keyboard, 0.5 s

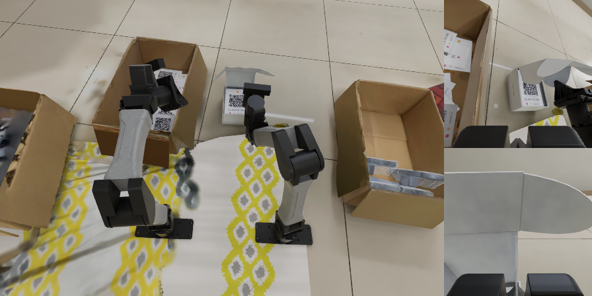R 140 729 665, 10 0 99, 99 2 -10, 1. L -110 635 522, 46 53 71, 84 -51 -16, 0. Camera 878, 2 88 48, 100 -2 0

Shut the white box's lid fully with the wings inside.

R> f3 s3 i2 x1
